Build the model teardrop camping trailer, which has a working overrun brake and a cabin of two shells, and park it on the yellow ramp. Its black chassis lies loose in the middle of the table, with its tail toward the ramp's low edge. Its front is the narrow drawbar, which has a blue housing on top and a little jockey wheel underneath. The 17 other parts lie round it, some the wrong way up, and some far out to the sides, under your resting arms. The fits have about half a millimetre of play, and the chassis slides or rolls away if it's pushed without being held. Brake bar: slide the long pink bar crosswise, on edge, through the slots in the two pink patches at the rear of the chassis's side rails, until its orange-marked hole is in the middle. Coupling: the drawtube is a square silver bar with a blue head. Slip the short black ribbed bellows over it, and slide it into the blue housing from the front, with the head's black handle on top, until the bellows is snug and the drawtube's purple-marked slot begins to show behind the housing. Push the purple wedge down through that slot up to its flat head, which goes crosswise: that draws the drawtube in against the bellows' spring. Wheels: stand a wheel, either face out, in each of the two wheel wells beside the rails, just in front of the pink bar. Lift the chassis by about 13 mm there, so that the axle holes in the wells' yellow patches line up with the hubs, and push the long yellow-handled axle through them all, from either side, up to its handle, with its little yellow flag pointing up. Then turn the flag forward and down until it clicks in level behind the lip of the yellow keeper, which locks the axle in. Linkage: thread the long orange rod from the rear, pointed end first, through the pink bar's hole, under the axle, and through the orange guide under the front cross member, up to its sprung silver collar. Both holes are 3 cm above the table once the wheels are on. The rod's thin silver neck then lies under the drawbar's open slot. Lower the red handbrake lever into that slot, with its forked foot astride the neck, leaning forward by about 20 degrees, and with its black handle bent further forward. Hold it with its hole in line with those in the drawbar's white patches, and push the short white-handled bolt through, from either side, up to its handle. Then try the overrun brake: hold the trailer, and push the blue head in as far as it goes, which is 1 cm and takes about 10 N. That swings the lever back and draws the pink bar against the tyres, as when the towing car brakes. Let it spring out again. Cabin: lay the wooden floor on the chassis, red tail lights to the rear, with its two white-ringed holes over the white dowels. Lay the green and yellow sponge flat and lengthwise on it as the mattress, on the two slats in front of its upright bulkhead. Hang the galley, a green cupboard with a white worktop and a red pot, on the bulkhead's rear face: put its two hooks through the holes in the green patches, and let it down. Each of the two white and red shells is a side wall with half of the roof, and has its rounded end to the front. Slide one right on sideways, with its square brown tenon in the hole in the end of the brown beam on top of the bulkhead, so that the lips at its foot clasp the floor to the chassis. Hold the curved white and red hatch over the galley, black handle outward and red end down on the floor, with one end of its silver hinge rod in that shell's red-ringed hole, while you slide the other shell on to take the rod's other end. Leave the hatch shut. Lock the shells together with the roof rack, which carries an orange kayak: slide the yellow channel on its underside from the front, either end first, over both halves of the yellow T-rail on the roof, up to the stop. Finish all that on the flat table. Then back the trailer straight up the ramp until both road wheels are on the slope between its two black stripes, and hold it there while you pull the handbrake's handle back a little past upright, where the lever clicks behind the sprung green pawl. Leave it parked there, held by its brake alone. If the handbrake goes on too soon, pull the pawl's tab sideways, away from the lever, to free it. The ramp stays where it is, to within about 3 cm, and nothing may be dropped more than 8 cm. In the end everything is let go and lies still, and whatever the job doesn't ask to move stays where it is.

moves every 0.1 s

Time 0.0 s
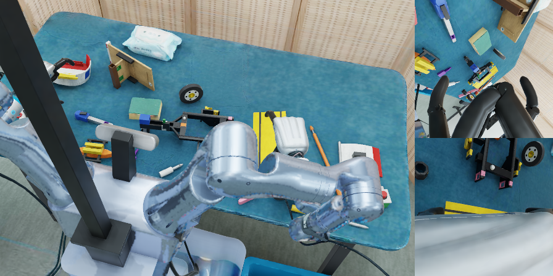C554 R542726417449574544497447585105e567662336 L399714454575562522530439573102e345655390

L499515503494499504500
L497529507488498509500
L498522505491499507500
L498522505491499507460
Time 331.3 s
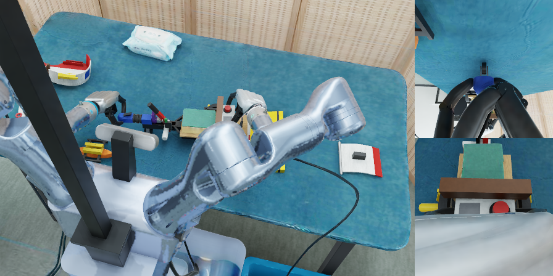C554 R515736443431572506507498600073e561647371 L435748449571571493510500600027e381661422

R495500499
R496500499
R496500499
R496500499
R496500499
R497500499
R497500499
R497500499
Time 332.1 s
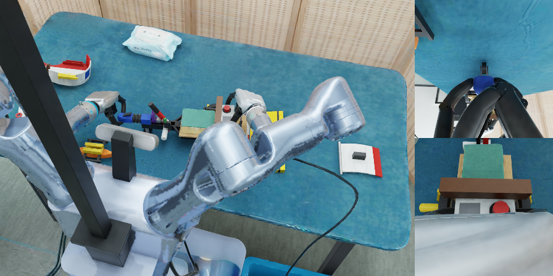C554 R515736443431572506507498600073e561648371 L435748449571571493509500600027e381661422

R497503499
R497506499499500499490
R498508499
R499507499
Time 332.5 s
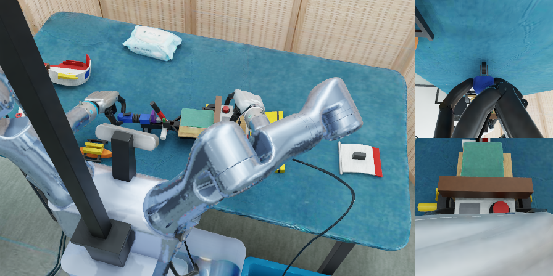C554 R514737443431572507507498600073e561649372 L435748449570571493509500600027e381661422

R500505498
R500500500500500500490
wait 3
R500502500
R501504500
R501505500
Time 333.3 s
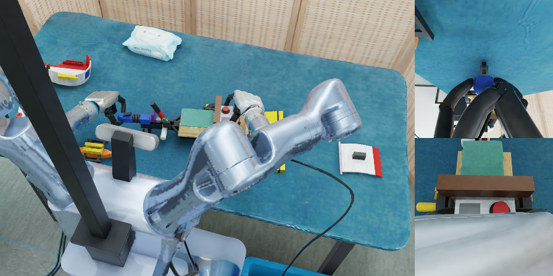C554 R514738443431572507507498600073e560650372 L435748449570571493509500600027e381661422

R501506499
R501505499
R500500500
hold
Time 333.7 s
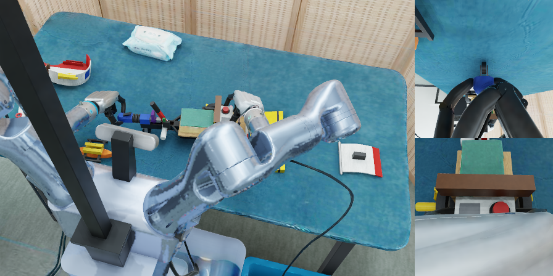C554 R514738443431572507507498600073e560650372 L435748449570571493509500600027e381661422

hold
hold
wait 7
L501500500500500500518
L501500500500500500518
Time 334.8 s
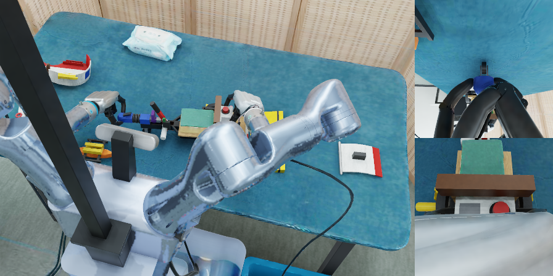C554 R514738443431572506507498600073e560650372 L435748449571571493510500600029e381661422

L500500500500500500516
L498501500500500501505
R502500501 L497501500
R502500501 L497501500
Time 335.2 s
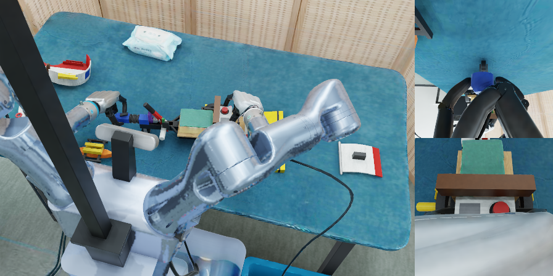C554 R513738443431572506507498600073e560650372 L435748449571571493510500600034e381661422

R502500501
L495495500
L491491501
L486483503
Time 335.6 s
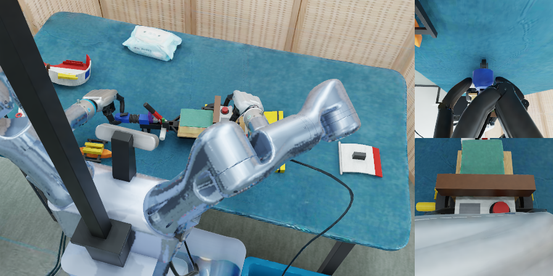C554 R513738443431572506507498600073e560650372 L433745449570571493510500599034e379658422

L484478502
L478484511500501504500
L473494520500502509500
L480499517501501507500
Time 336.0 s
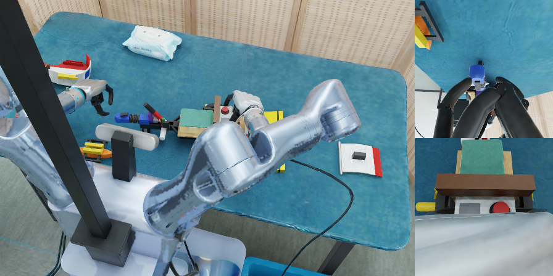C554 R513738443431572506507498600073e560650372 L424740454565576492511501599034e375648424

L481499517501501507487e493487500
L476499520501502509487
L473497524501501509494
L473498523501502510500
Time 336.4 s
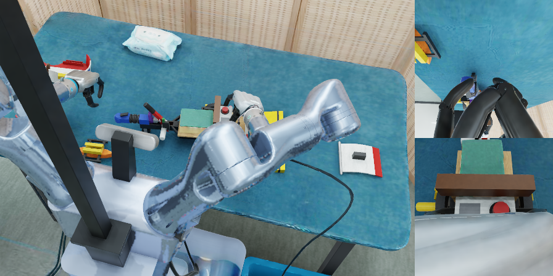C554 R513738443431572506507498600073e560650372 L415740462555583491514501599027e373642424

L472499523501503511500
L472498524501502511500
R502500500 L472498523501502510500
R503500500 L472498524501502510500e496490498
